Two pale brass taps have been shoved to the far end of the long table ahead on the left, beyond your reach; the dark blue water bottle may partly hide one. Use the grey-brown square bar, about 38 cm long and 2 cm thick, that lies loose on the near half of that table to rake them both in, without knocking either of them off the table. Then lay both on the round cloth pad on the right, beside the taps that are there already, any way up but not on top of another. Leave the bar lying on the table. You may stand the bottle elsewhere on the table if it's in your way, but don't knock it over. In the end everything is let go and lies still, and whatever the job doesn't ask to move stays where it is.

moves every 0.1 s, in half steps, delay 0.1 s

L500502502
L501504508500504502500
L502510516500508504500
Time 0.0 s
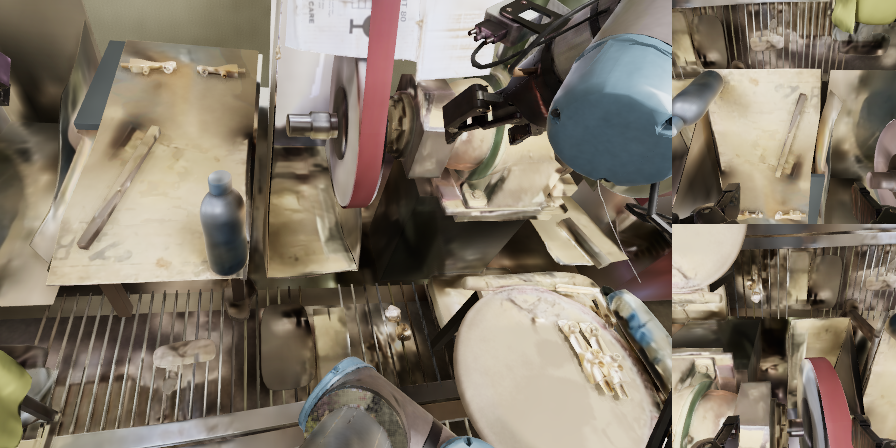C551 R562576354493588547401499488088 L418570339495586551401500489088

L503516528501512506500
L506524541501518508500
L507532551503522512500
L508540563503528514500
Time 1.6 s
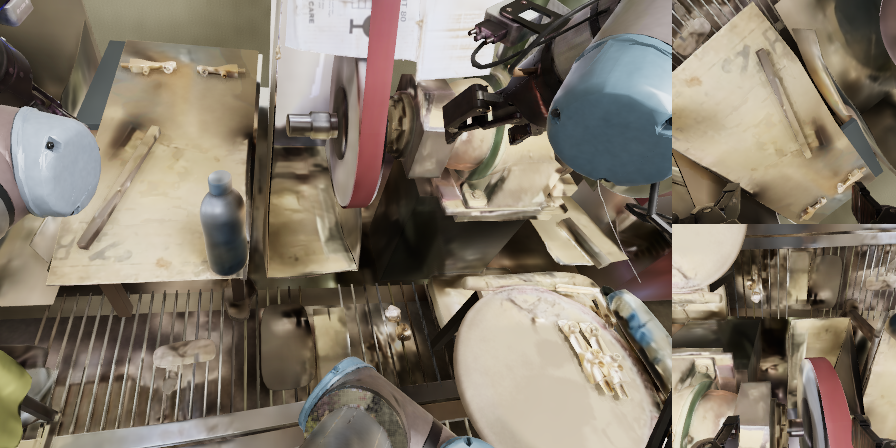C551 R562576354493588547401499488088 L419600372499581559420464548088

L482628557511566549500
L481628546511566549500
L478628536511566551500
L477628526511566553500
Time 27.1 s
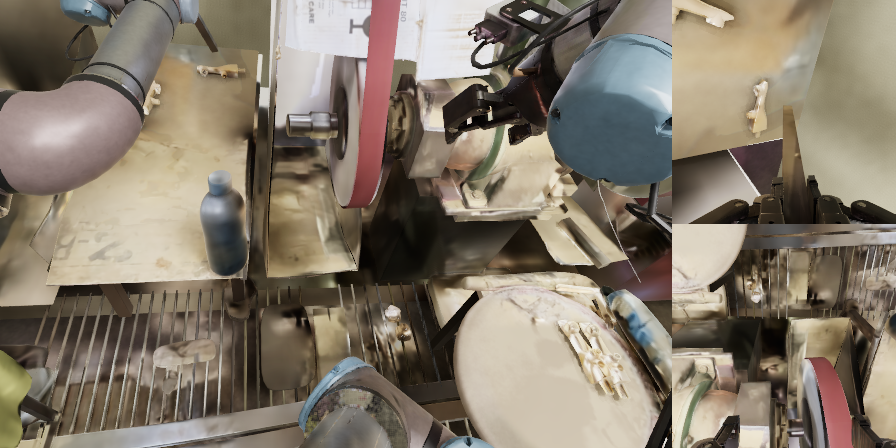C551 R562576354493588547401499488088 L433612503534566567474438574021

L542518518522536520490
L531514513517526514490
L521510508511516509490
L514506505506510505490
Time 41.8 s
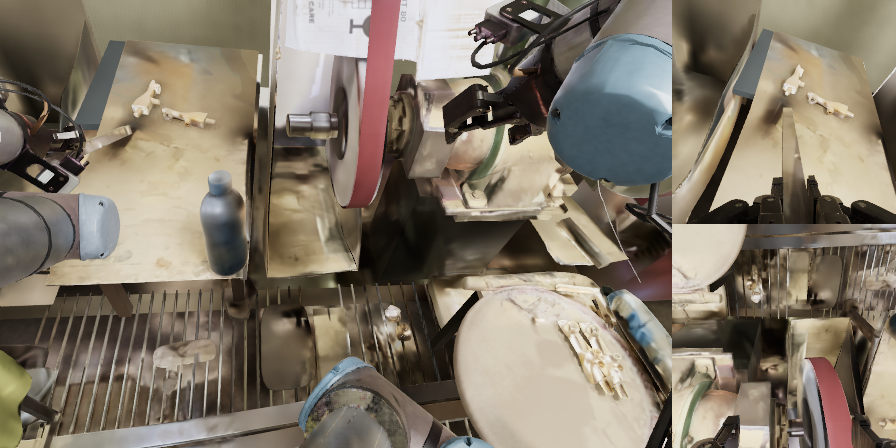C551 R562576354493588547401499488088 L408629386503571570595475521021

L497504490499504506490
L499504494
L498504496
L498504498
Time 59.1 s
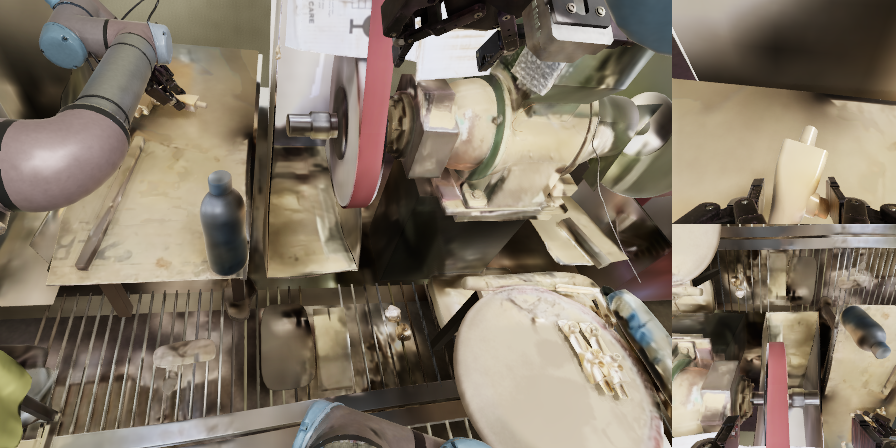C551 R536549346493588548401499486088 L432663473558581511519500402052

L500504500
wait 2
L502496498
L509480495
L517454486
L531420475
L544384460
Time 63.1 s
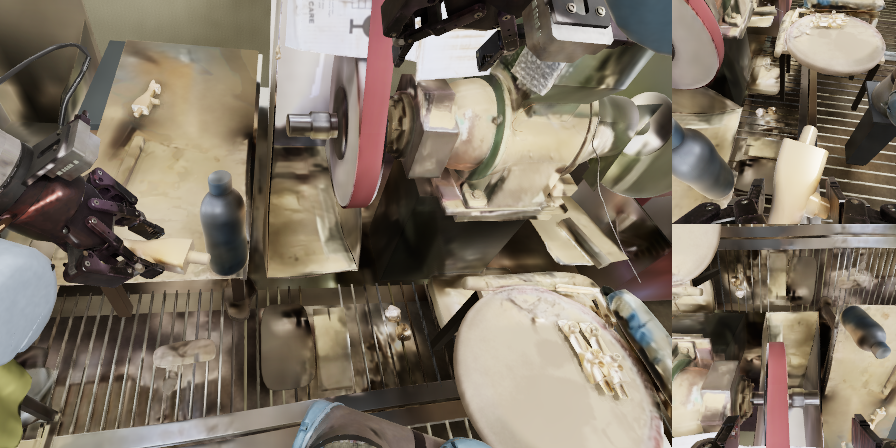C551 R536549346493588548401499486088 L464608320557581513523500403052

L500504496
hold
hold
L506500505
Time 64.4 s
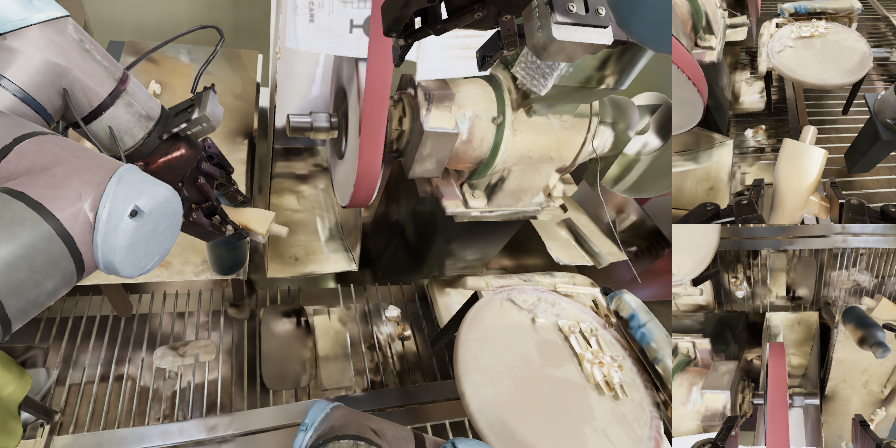C551 R536549346493588548401499486088 L491608337558581501502500400052

L721544560500536498490
L767568547500542498490
L700554528500530498490
L748580512500538500490
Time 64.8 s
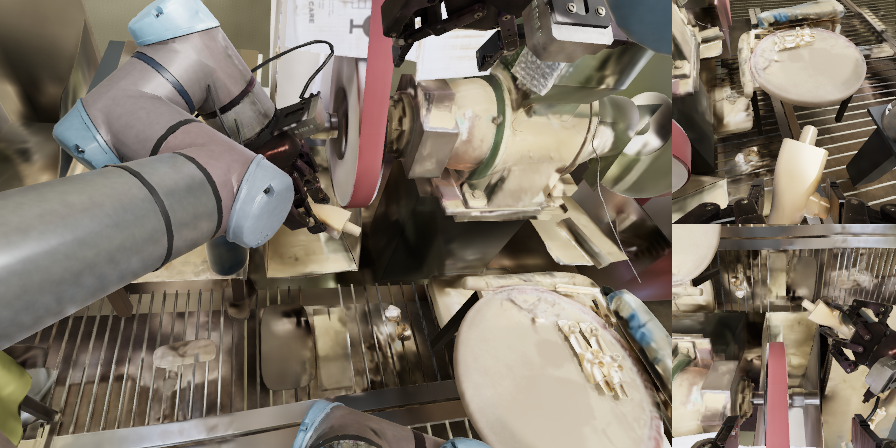C551 R536549346493588548401499486088 L519614345558581492486500401052

L691564503500528500490
L741594482500536500490
L685574482500528500490
L729604456500534500490
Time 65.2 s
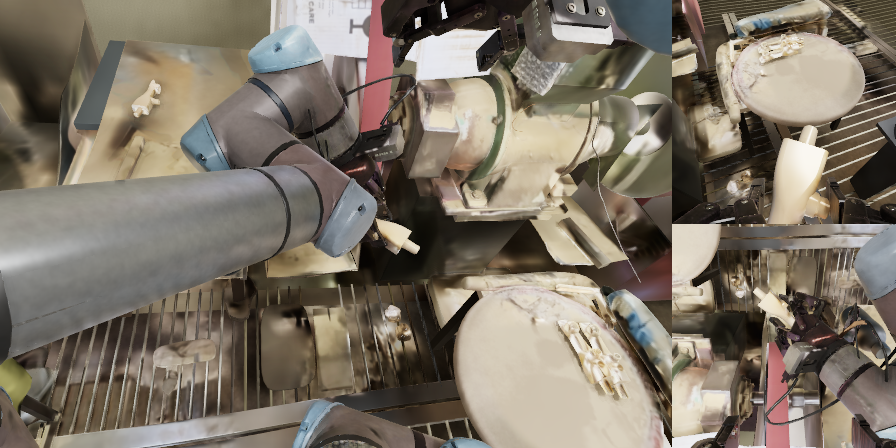C551 R536549346493588548401499486088 L545623346556581484472500404052

L758630427500538500490
L711610435500532500490
L726630410500534498490
L662598430500526498490
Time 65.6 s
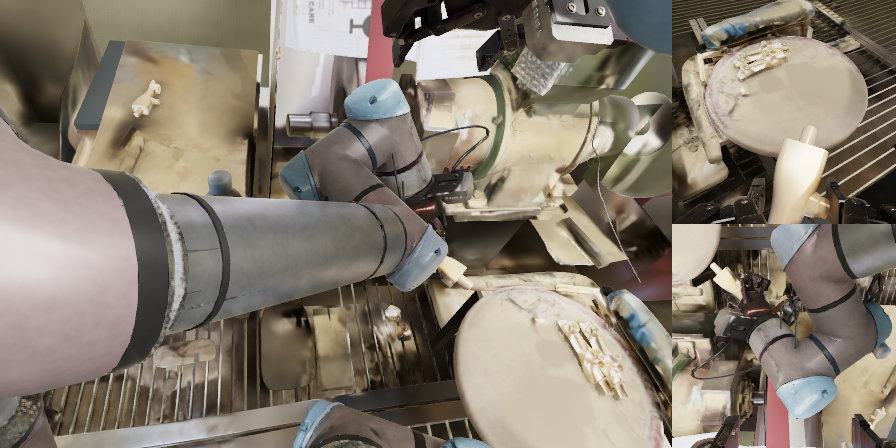C551 R536549346493588548401499486088 L573636340553581476459500409052

L667610412500526498490
L662614404500526500490
L651612400500526500490
L621594414500522500490
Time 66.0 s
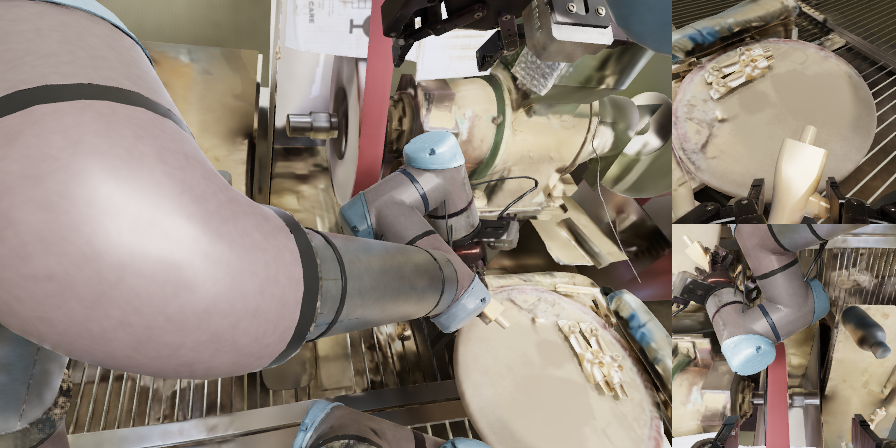C551 R536549346493588548401499486088 L593649329550581470449500414052

L582566440500514500490
L550540463500508500490
L528520483
L515510493
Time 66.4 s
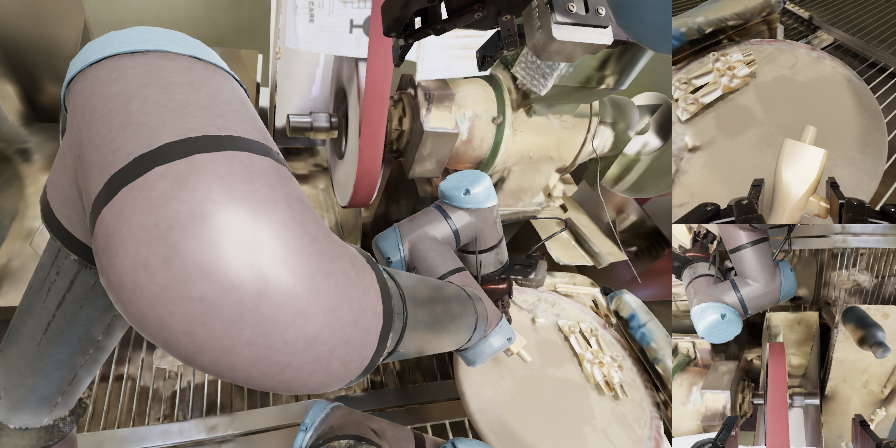C551 R536549346493588548401499486088 L604658321548581466443500418052

L508504499
L504502500
hold
hold
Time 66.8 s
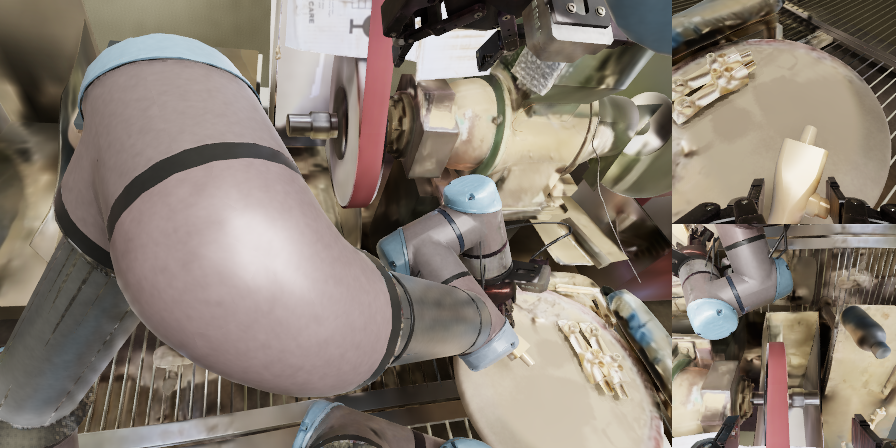C551 R536549346493588548401499486088 L606659320548581466442500418052

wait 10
L512504499500506500490
L524506500500510500490
L534508499500516500490
L544512500500518500490
L546512501500520500490
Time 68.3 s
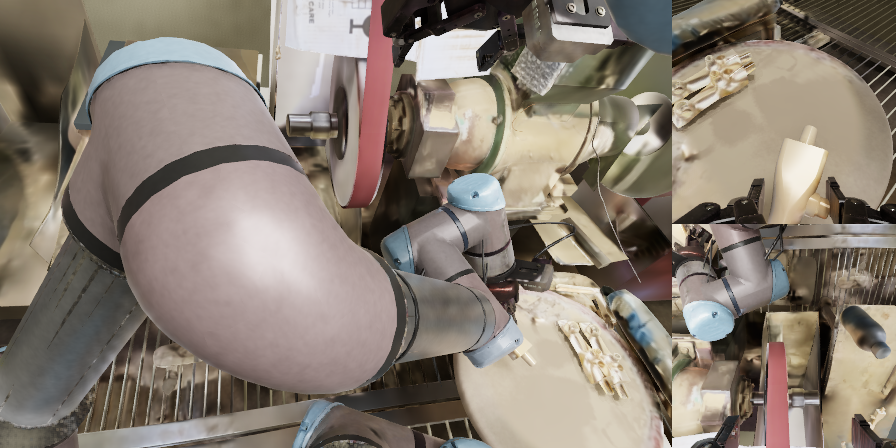C551 R536549346493588548401499486088 L608660321547581465440500420052

L544512500500518500490
L544512500500518500490
L546514501500520500490
L548514501500520500490
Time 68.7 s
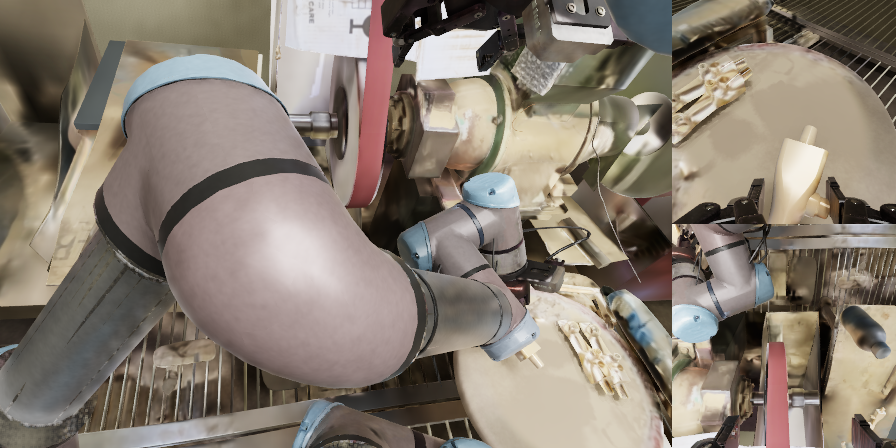C551 R536549346493588548401499486088 L613661321544581461434500425052

L548514501500520500490
L550514501500520500490
L544512500500518500490
L546512501500520500490
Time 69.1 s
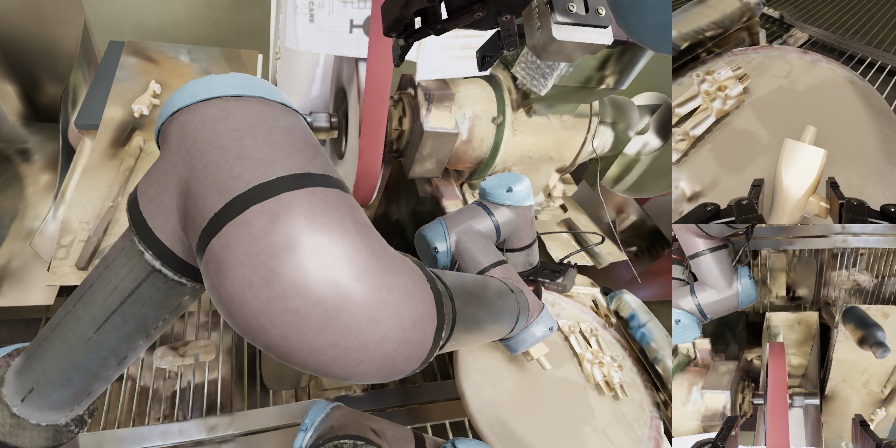C551 R536549346493588548401499486088 L618662321540581458428500431052

L546514501500520500490
L548514501500520500490
L548514501500520500490
L548514501500520500490
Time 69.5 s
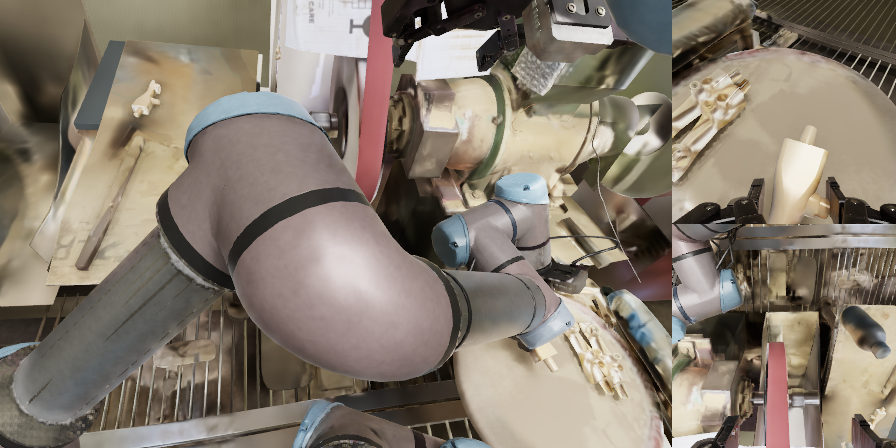C551 R536549346493588548401499486088 L623664321537581455423500437052

L544514500500518500490
L542516498500518500490
L542518498500518498490
L540522498500516500490
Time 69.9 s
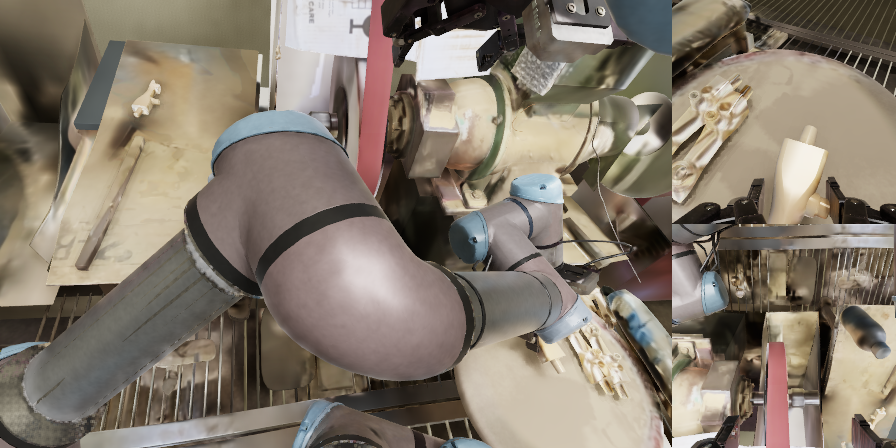C551 R536549346493588548401499486088 L629665321533581452418500443052

L539526496500516500490
L533532495500512500490
L529538493500510500490
L521540492500508500490
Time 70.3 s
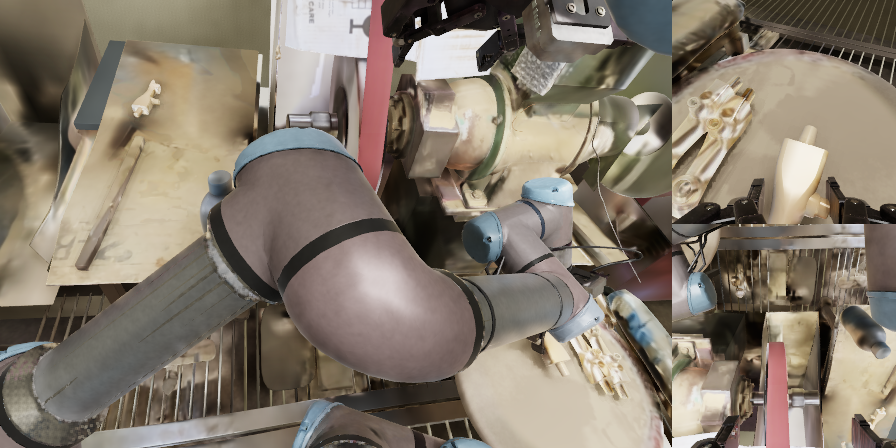C551 R536549346493588548401499486088 L633668321530581450414500448052

L515542491
L511540493
L507536495
L506526499500500498520
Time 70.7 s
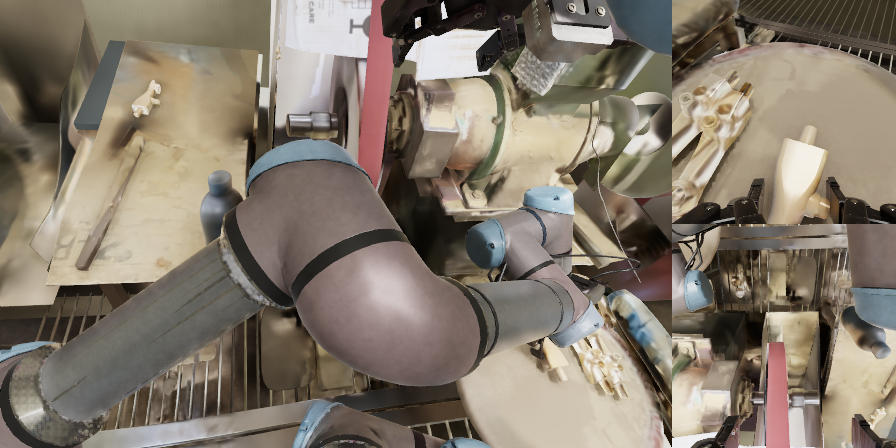C551 R536549346493588548401499486088 L635672320529581449413500450052

L504518498500500498520
L504512498498500500520
L500510498498500500520
L500508498498500500520
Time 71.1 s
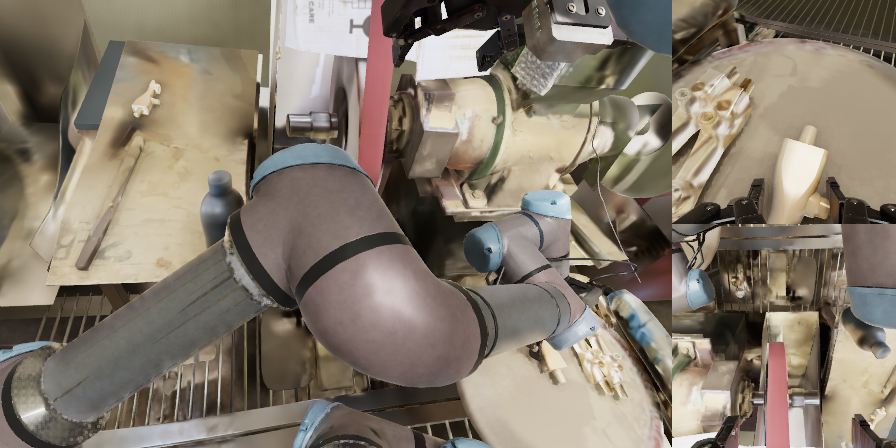C551 R536549346493588548401499486088 L635674320529581449413500450059

L500506500500500500506
L500504500
hold
hold
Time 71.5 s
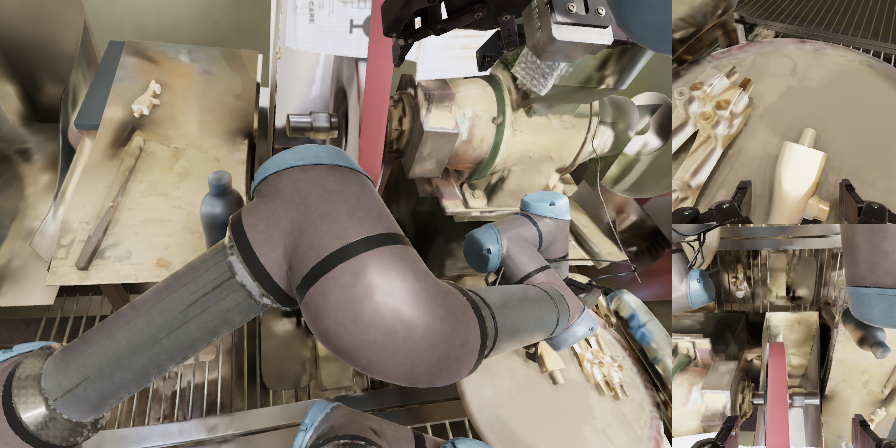C551 R536549346493588548401499486088 L635675320529581449413500451072

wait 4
L500490500
L502478500
L500468500
L502458500
L502450500
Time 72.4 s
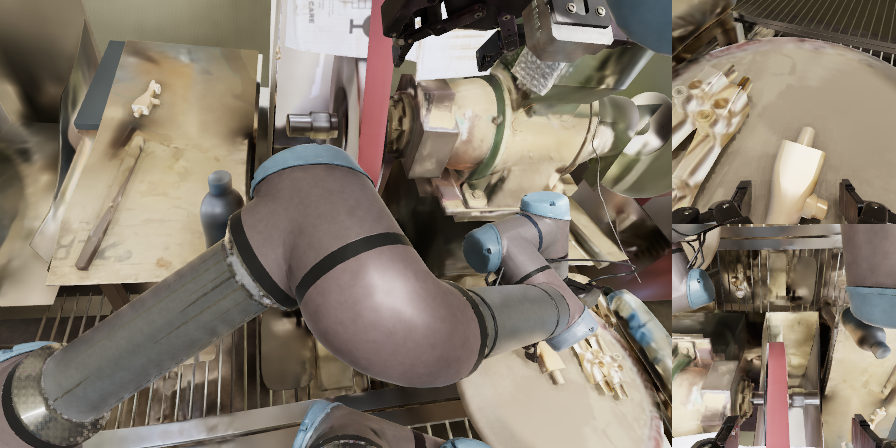C551 R536549346493588548401499486088 L635674320529581449413500450072

L504450500500498500500
L504450502500484500500
L504448502500472500500
L504450502500460498500
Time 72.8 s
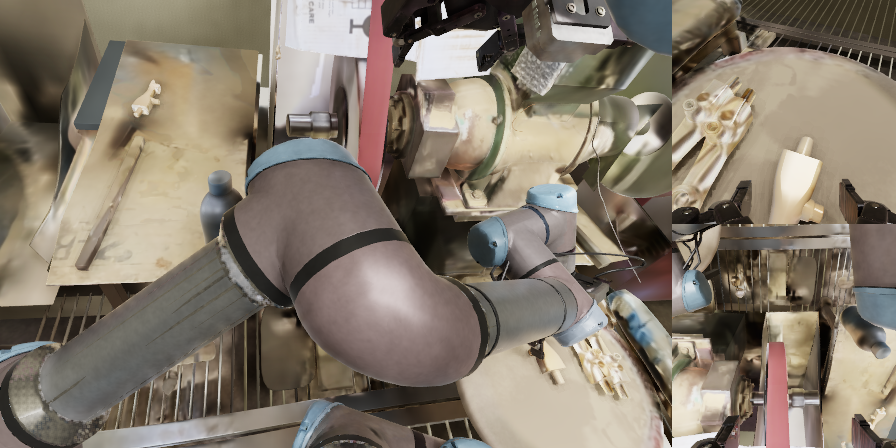C551 R536549346493588548401499486088 L635669320530581450414500449072

L502450502500454498500
L502450502500450498500
L502450502500448498500
L502460502500460500500
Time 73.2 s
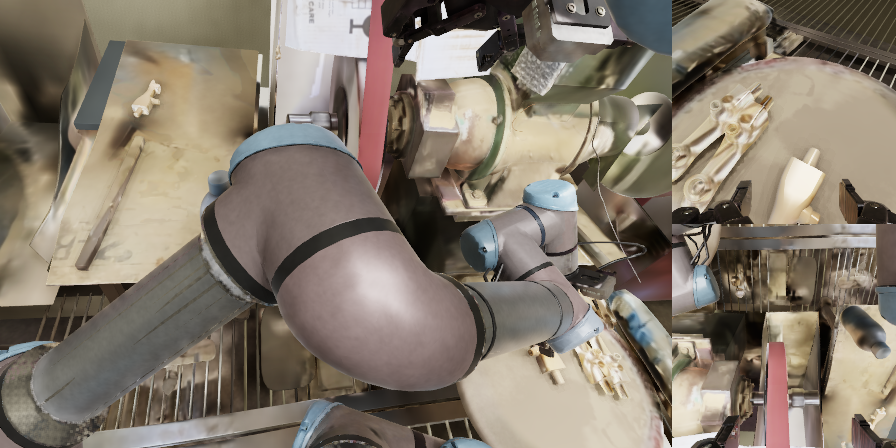C551 R536549346493588548401499486088 L635664320538581456425500434072

L502472500500472500500
L502482500500484500500
L502488500500492498500
L502492500
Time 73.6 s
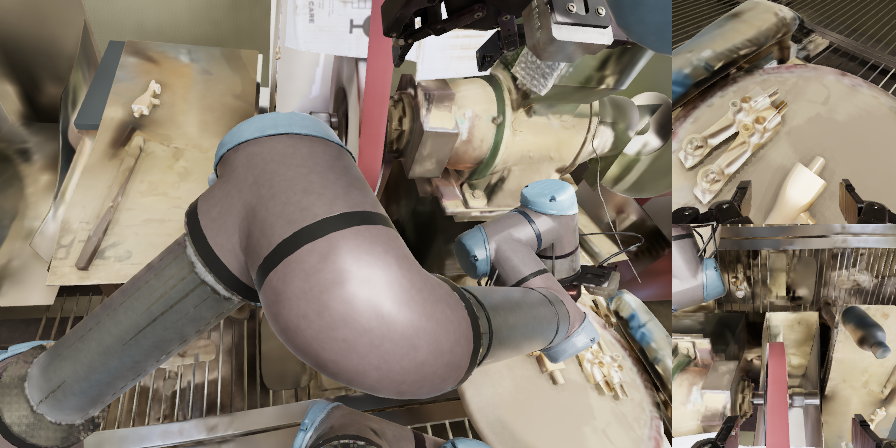C551 R536549346493588548401499486088 L636661320544581462434500425072

L502492500
L500494500
L500496500
hold
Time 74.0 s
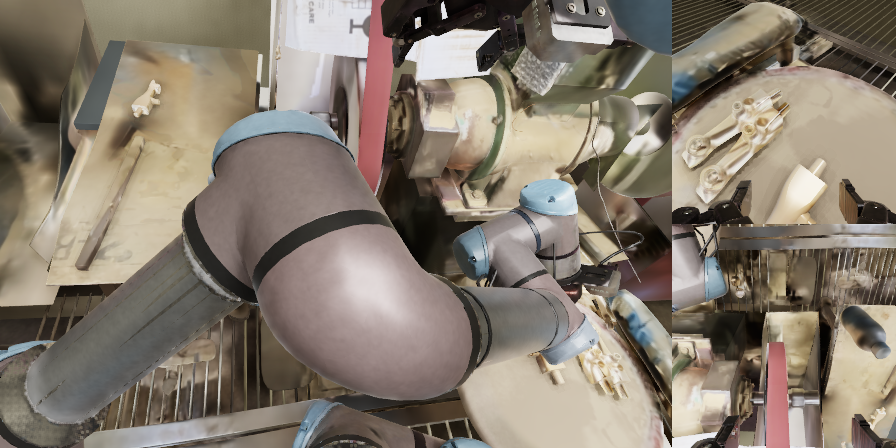C551 R536549346493588548401499486088 L636660320545581462435501424072

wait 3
L493494507498498500500
L475476526498492500500
L445446553498484498500
L403412585499472494500
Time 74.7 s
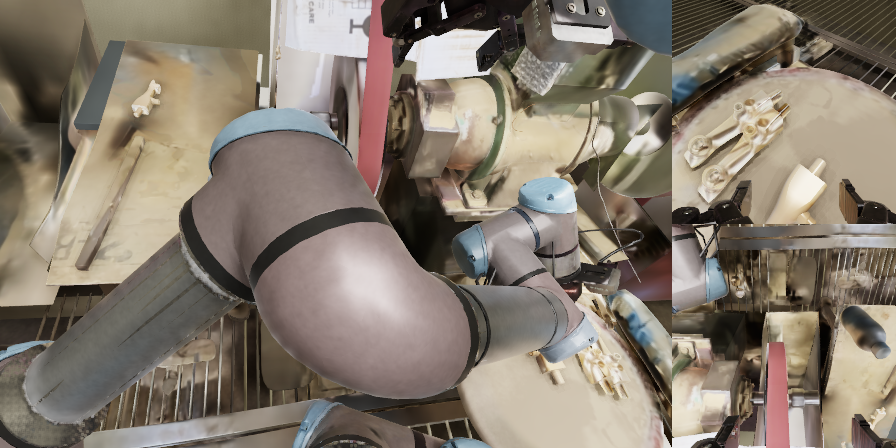C551 R536549346493588548401499486088 L634658322546581463437500423072

L358378613497462490500
L310350634497452488500
L341376607497460490500
L304364609497454488500
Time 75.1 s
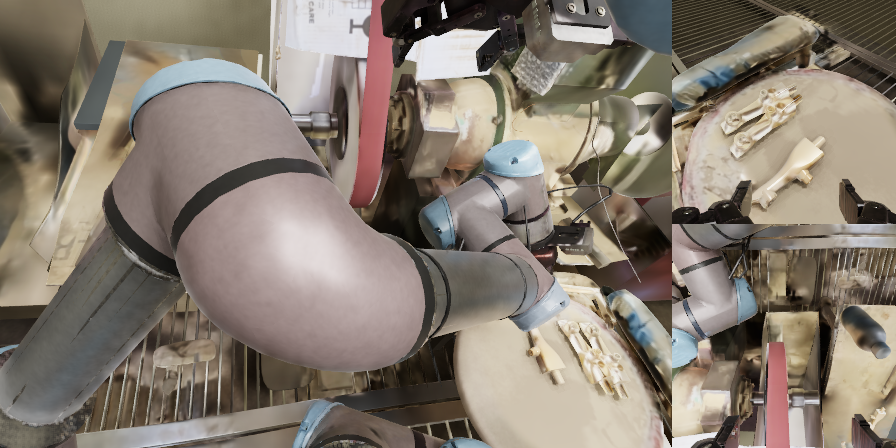C551 R536549346493588548401499486088 L620646333553579469447502415072

L266356605497446486500
L305384583497456488500
L261374579498448484500
L320410553499462488500
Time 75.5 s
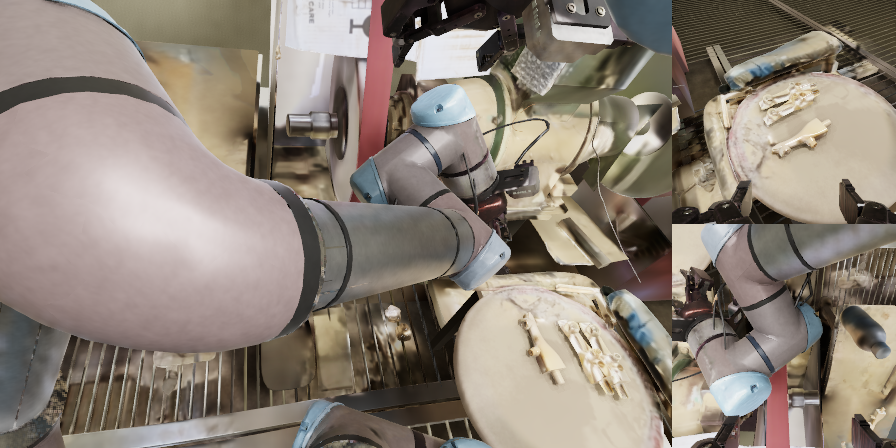C551 R536549346493588548401499486088 L596629346562575479465503406072

L272400548498452484500
L229396535498444482500
L275418524498454484500
L238418506498446482500
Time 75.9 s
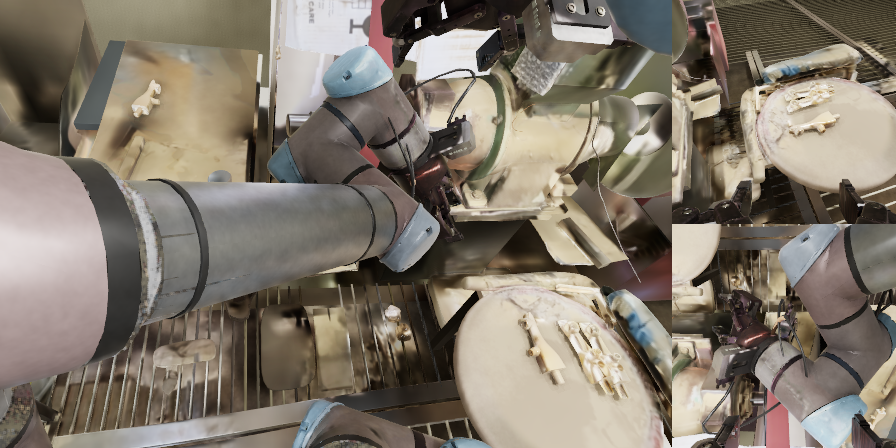C551 R536549346493588548401499486088 L569617352570571492484504401072

L307444497499460486500
L275446482500452484500
L251454461500448480500
L297466464500456484500
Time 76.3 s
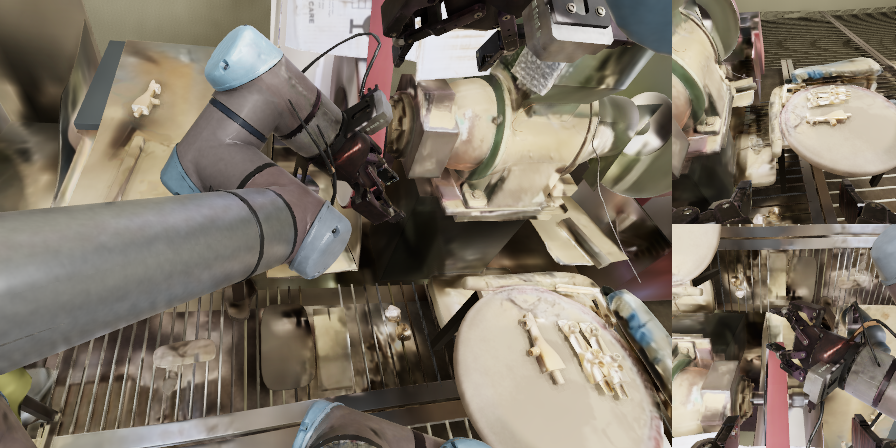C551 R536549346493588548401499486088 L542608353575566506504504400072

L280476446500452482500
L282488432500450480500
L279500418500448480500
L290510411502450480500
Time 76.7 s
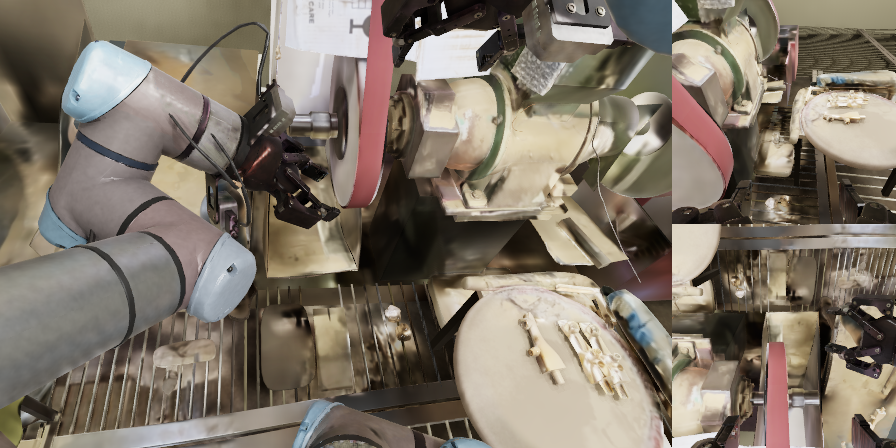C551 R536549346493588548401499486088 L515604347577560521524503403072

L318518412502456482500
L355522423502462484500
L395520441501472488500
L433514461501482492500
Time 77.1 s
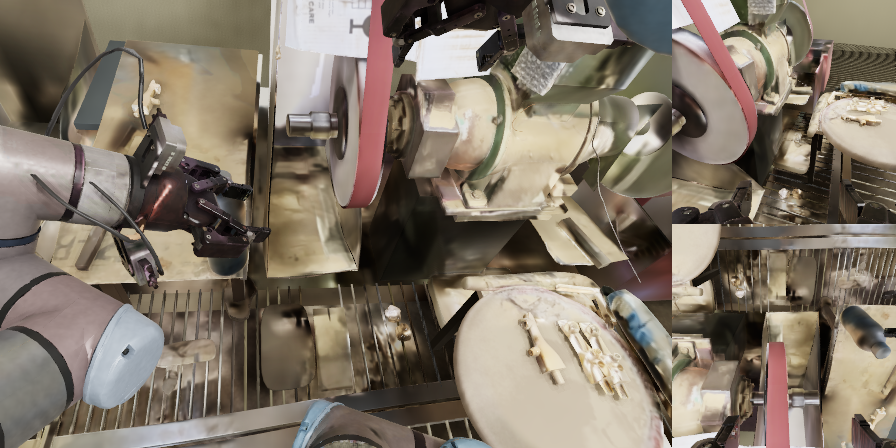C551 R536549346493588548401499486088 L492605337576554536542501409072

L462510478500490496500
L481506488500494498500
L490504495
L496502498
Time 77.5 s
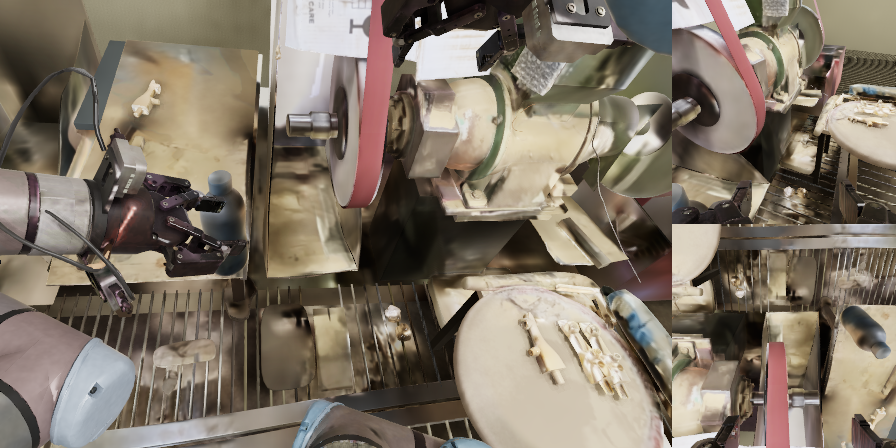C551 R536549346493588548401499486088 L486607333575552541547501412072

hold
hold
hold
hold
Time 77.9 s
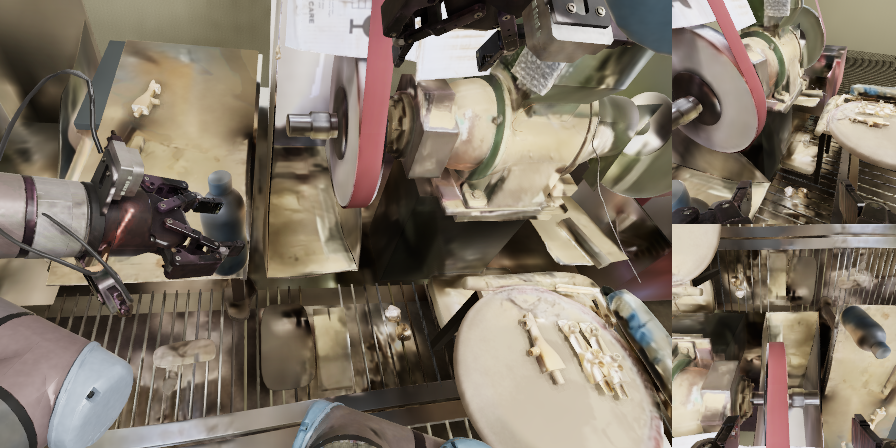C551 R536549346493588548401499486088 L485607333575552541548501412072

L501498508
L499492530498496500500
L495482566498490502500
L491470612496482502500
L482464661496474504500
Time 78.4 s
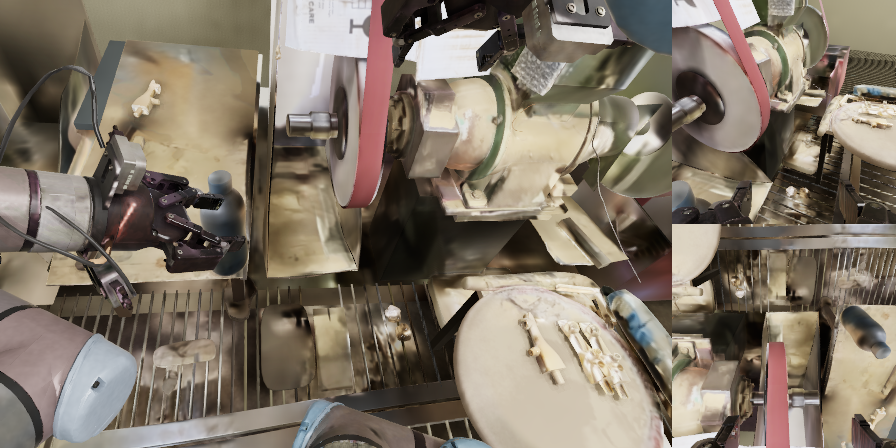C551 R536549346493588548401499486088 L485606336574552542550500413072

L473464708493466505500
L459472755491458507500
L463480707493466505500
L448494736493462505500
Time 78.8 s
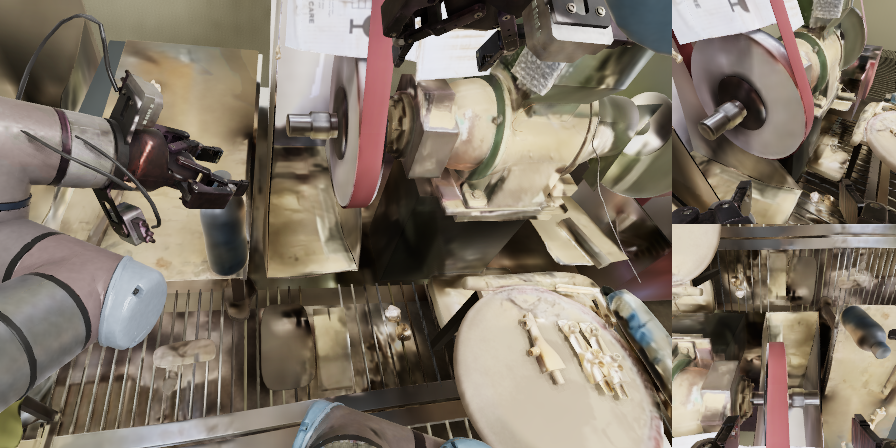C551 R536549346493588548401499486088 L482602358567555550560499420072

L428512764491456505500
L439514715493464505500
L415532751493458505500
L390558775491454507500
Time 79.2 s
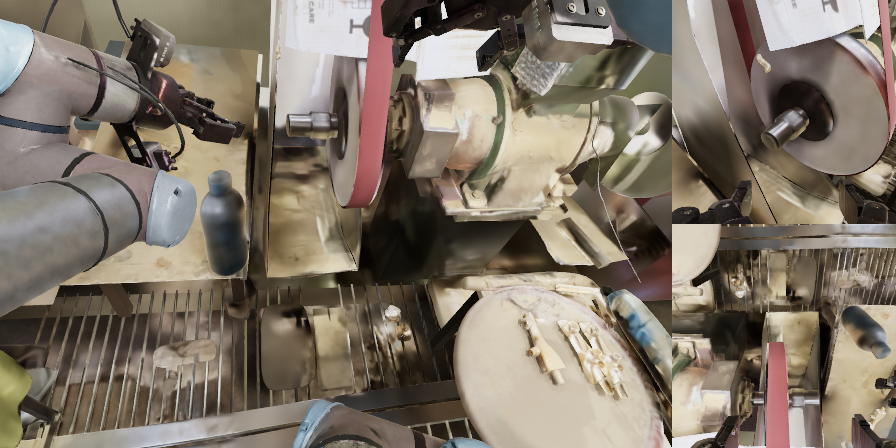C551 R536549346493588548401499486088 L475603390555558559574498433072

L405552724493464505500
L379578749493458505500
L406564682494468503500
L375592709494462503500
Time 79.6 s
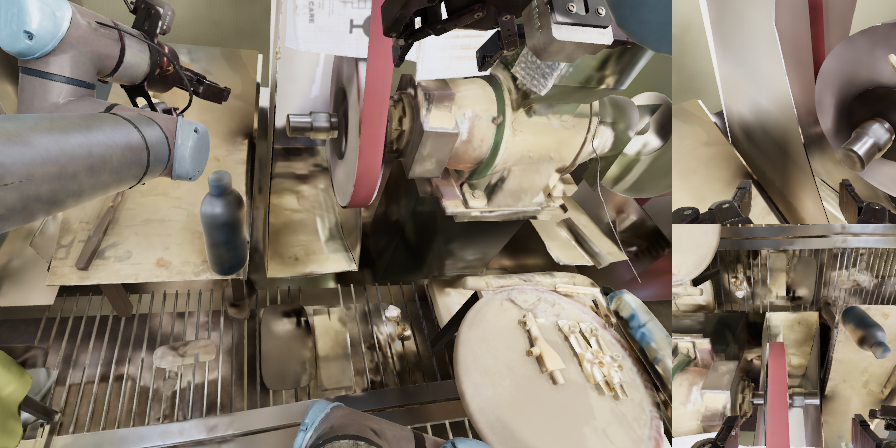C551 R536549346493588548401499486088 L464609416545561565583498445072

L345620726493456505500
L369604684494464503500
L342630695493460505500
L382600639496470504500
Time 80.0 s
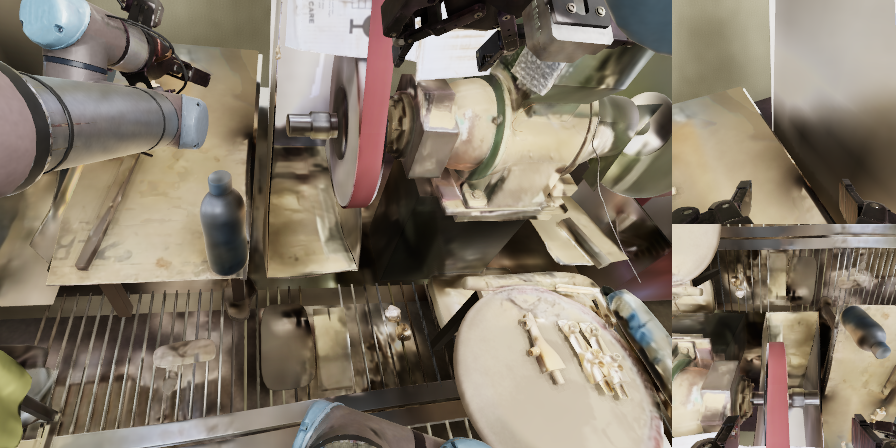C551 R536549346493588548401499486088 L448621440533564570591498459072

L357626649496466504500
L337648649494464503500
L364622617496470504500
L350638614496468504500
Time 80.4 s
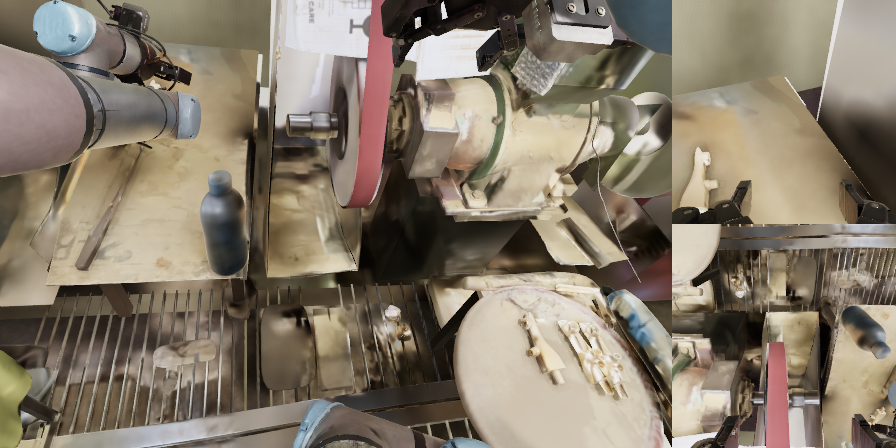C551 R536549346493588548401499486088 L429638461520566572597499474072

L349642602496468504500
L350644592496470504500
L366630575496472502500
L394602554498480502500
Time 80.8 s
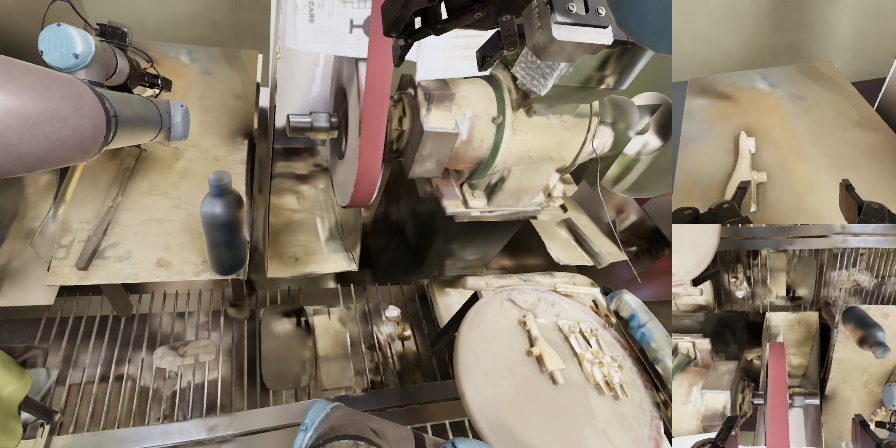C551 R536549346493588548401499486088 L414652471511568573599500485072

L430568533498486500500
L458540520500492500500
L479522512
L489510507
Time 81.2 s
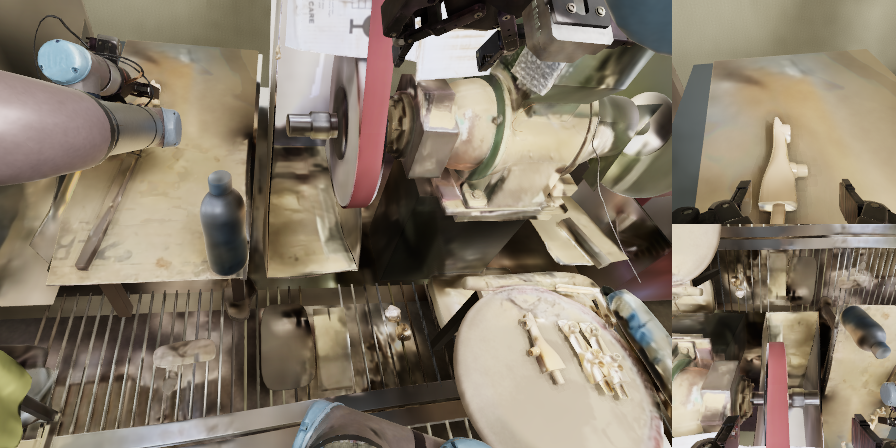C551 R536549346493588548401499486088 L404662476506568573600500492072

L494506503
L496502502
hold
hold
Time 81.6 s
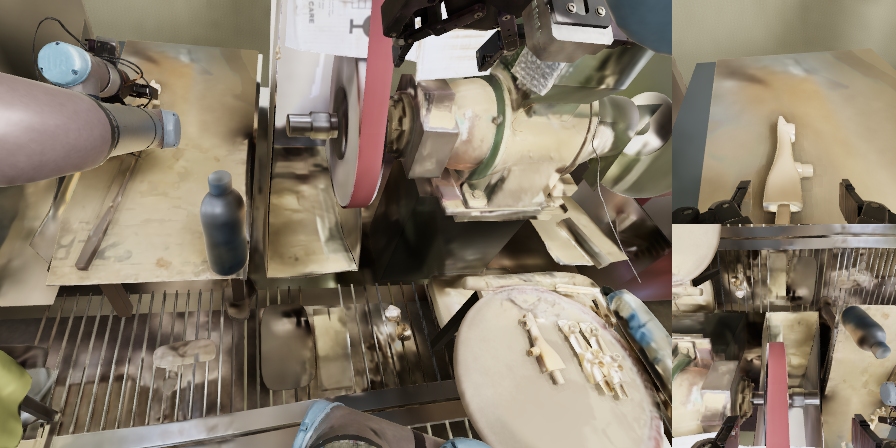C551 R536549346493588548401499486088 L403663476505568573600500493072

hold
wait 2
L503506510500500500507
L504512520500500500507
L505518531500500500507
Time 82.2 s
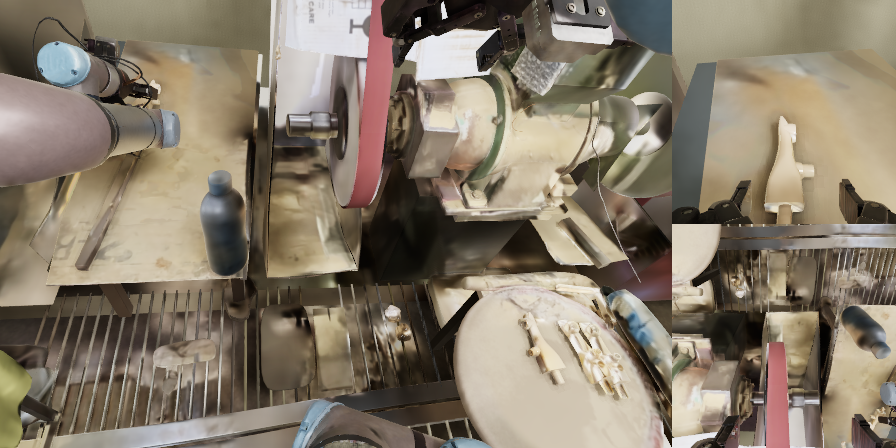C551 R536549346493588548401499486088 L403663477505568573600500493072

L504524537498500500507
L506526541
L504526543
L506526543
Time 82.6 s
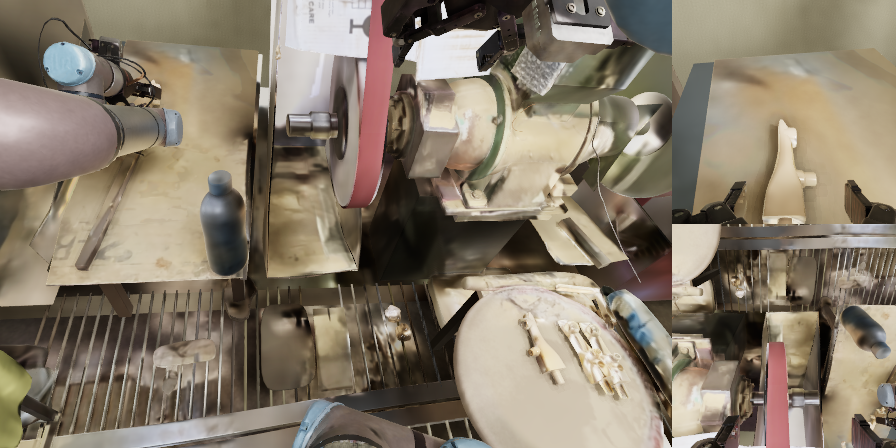C551 R536549346493588548401499486088 L403665481505568573600500493079

L505520533
L505520529
L503522526
L503524526
